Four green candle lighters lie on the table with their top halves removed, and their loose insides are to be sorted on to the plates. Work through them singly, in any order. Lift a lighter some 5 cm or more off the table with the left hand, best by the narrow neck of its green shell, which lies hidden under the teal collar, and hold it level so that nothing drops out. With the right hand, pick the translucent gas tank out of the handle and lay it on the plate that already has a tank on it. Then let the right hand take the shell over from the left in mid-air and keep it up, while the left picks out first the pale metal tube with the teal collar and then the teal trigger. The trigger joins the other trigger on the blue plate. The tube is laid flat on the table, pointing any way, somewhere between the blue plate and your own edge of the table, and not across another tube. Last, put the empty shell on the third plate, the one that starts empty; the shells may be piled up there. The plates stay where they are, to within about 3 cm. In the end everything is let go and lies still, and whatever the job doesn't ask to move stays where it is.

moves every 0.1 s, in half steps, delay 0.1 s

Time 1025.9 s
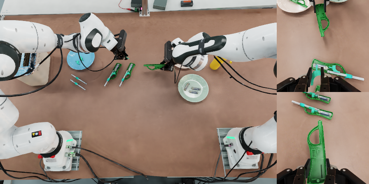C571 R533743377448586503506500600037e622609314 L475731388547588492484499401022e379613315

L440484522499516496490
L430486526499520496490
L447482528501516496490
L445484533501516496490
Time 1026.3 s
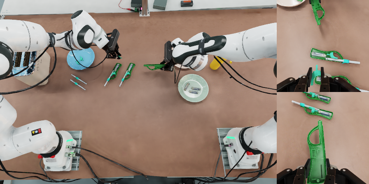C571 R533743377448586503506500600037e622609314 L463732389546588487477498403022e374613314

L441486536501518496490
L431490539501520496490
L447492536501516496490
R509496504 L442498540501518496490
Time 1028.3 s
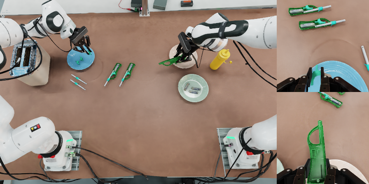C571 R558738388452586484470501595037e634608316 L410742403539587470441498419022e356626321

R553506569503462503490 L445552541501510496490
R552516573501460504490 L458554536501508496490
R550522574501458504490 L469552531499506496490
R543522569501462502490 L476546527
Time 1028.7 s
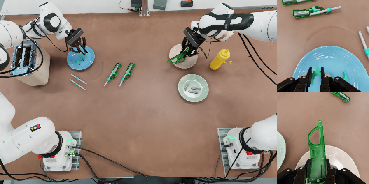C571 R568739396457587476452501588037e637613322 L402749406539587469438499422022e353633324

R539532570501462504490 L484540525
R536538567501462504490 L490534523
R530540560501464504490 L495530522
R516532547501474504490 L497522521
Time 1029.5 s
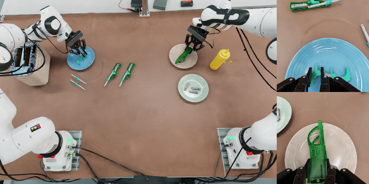C571 R580749409464586465431501572037e639629334 L399756407540586468438499422022e352639326

R501520520502490501490 L498508517
R498512517502492499490 L498506515
R495512514500492500490 L499502511502500499514
R493512512502494499490 L497500505502500499512
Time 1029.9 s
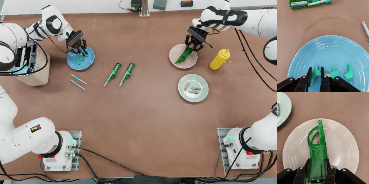C571 R581752410464586464430500571037e640632336 L400757409539586467436499423022e353640327

R493516512502494499490 L496498501500500500512
R493518512502494499490 L497496497500500500508
R493514512502494499490 L499496496
R493510512502494501490 L499498496
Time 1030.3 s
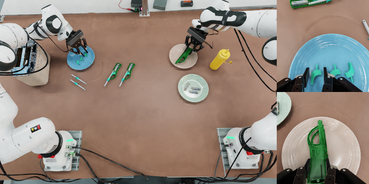C571 R581754410464586463429501571037e640634336 L399757410539586468436500423034e353641328

R493506512504494501490 L499498496
R492502510504494499490 L499498496
R492500510 L499498496
R490500511 L499498496
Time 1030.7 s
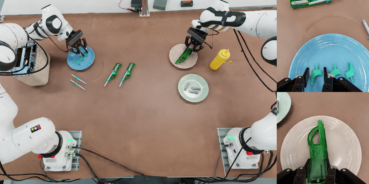C571 R581754410464586463429501570037e639634337 L399757410539586468436500423034e353641328

R492500510 L499498496
R493502506 L499498496
R499502502 L499498496
L501498496
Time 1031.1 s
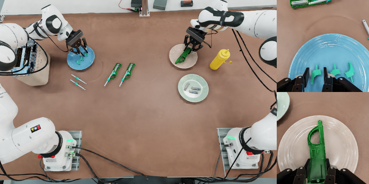C571 R580754411466587464428500569037e638635337 L399757410539586468436500423034e353641327

L501498496
L501498498
L501496498
L502496499
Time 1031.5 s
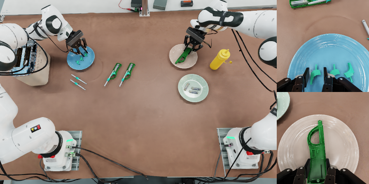C571 R580755411466587464427500569037e638635337 L399757409539586467436500423034e353641327

L502496499
hold
hold
hold
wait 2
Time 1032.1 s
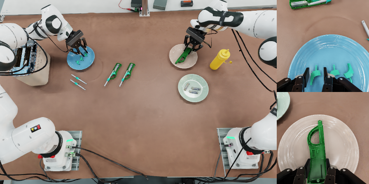C571 R580755411466587464427500569037e638635337 L399757409539586467436500423034e353640327

R499498498499502502514 L503478497
R499498498499502502514 L509456494
R499498498499502502515 L519442485501486504500
R498498499501502502512 L524434475500474506500
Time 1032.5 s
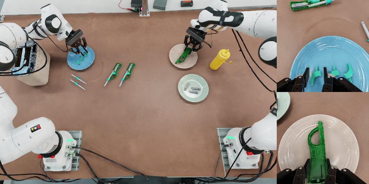C571 R580755411466587464428500569045e638635337 L400754409539586468436500423034e353638326

R496478499 L531442467498458507500
R496458499 L534452462496448507500
R498430499 L533464460496444507500
R501406496 L531470461494444510500
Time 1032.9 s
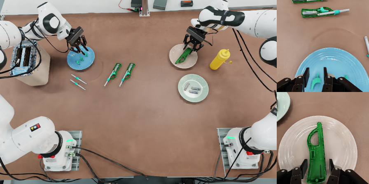C571 R580753412465586464428499569051e639634337 L404746406541588475450498413034e353628321

R503414495 L525478469496456507500
R502412493 L527476470496454507500
R500418492 L532474473498450507500
R499442488 L538474471498442507500
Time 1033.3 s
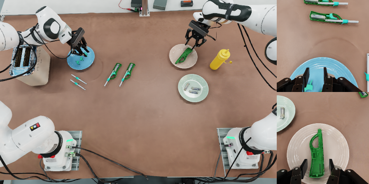C571 R580740413465587464427499568051e639629334 L408744401542589483471495405034e355619315

R497464488 L539474467498440507500
R497484488 L538474465496440509500
R497496488496504501500 L537474466496440509500
R497498488496504501500 L537474468497438511500
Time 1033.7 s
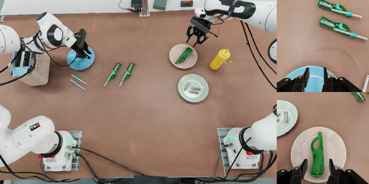C571 R580735413466587464426499568051e639626332 L414742396541591494501493400034e360611308

R497498490496506501500 L538476471499438511500
R496498493 L542476472499440511500
R498498494 L544476472499440511500
R499496498 L545476474499440511500
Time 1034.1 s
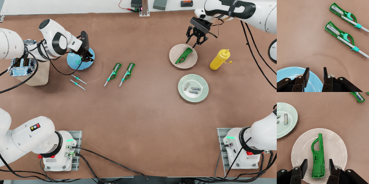C571 R580735411465586463428500569051e640626332 L419741390537593504530492405034e367604302

R502496499 L543478474499438511500
R502496501 L541478477499438511500
L540480477500438508500
L540478479500440508500
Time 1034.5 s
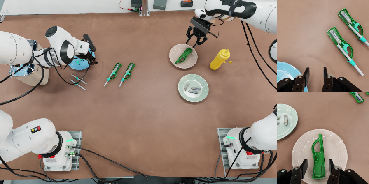C571 R580734411464586463428500569051e640626332 L425740385530595511553493416034e375600298

L542480479500440508500
R501504502 L542480479501440510500
R499504502 L544480480501442510500
L544482480501442510500
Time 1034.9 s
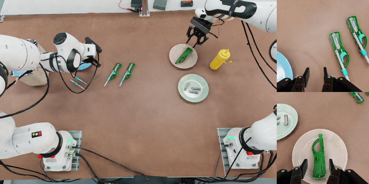C571 R580734411465586464428500570051e640625332 L430740380521596517576495435034e384597293

L544482480502442508500
L555486473502454506500
L567488462503466503500
L565490464502478501500
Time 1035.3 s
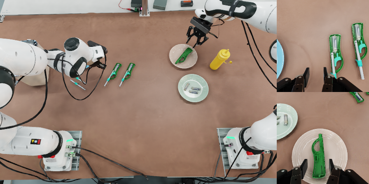C571 R580734411464586464428500570051e640625332 L436739374511597520590499456034e390596289

L568494460502486501500
L570498459504490501500
L575502456504494501500
L564500467504494499500
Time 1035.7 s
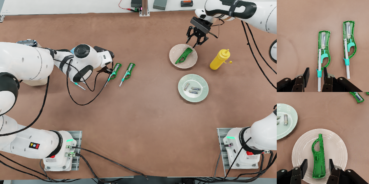C571 R580734411465586464428500570051e640625332 L446740366509598521592500462034e394595287

L566506468
L565510473
L565514473
L566518477
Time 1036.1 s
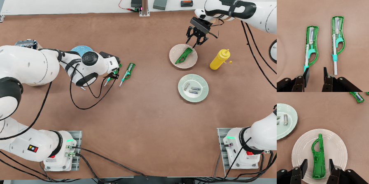C571 R580734411465586464428500570051e639625332 L454742358508597521593501463034e397595285

L553516488
L545524499
L537528509
L537530513
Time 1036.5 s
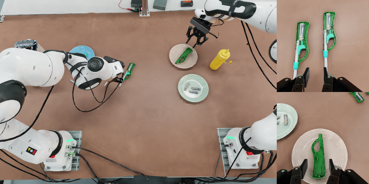C571 R580734411465586464428500570051e639625332 L459744353508597522593501463034e399596285

L539530515
L540526519
L540524520
L539522521
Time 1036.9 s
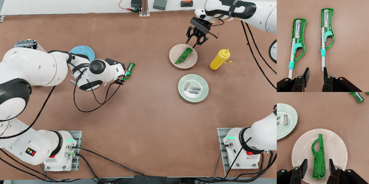C571 R580734411465586464428500570051e639625332 L461747352508597521593500463034e401597287

L539522521
L536520520
L532516521
L529512523
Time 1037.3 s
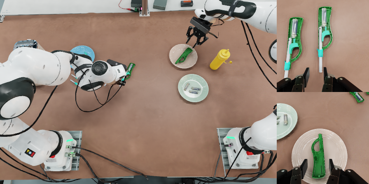C571 R580734411465586464428500570051e639625332 L463749351508597521593500463034e403599289

L525508524
L525506524
L522506521
L518506512
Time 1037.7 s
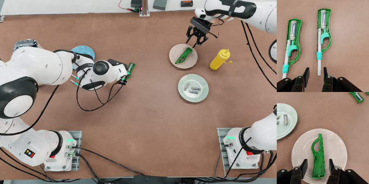C571 R580734411465586464428500570051e639625332 L464749353508597522593500464034e404599290

L510506506
hold
hold
L496496499
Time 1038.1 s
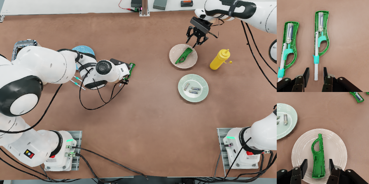C571 R580734411465586464428500570051e639625332 L467751354509597522593500464034e406601291

L496494499
L495494497
L495494497
L495494497
L495494497
L495494497
L495494497
L495494497
L495496497
L495496497
L495498497
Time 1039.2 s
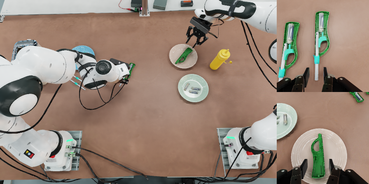C571 R580734412465586464428500570051e639626332 L466750354509597522593500464034e406601291

hold
hold
hold
hold
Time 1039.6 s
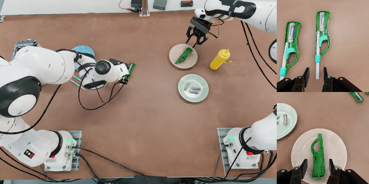C571 R580734411465586464428500570051e639626332 L466750354508597522593500464034e406600291

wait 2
L506516509
L510528514
L510530516
L511540520
L514544523
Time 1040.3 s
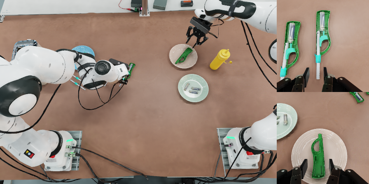C571 R580734411465586464428500570051e639626332 L465751354508597522593500463034e406601291

L519546524
L520544522
L520542520
L519540518
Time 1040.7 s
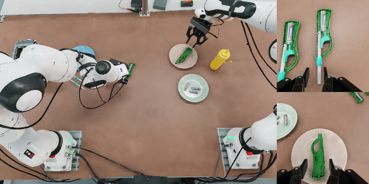C571 R580734411465586464428500570051e639626332 L465754356509597522593500463034e408603294

L519534516
L518534514
L518534512
L516530512
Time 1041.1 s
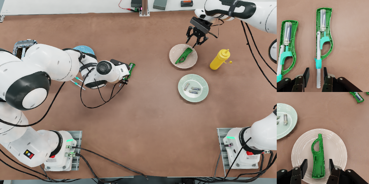C571 R580734411465586464428500570051e639626332 L466757357509597522593500463034e409605296

L515526511
L513522511
L513518511
L513518511
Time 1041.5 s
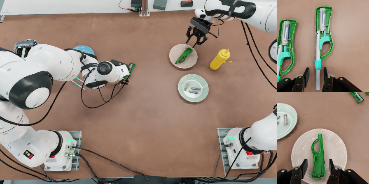C571 R580734411465586464428500570051e639626332 L466758357509597522593500463034e410606297

L513518511
L513516509
L510514506
L505508503
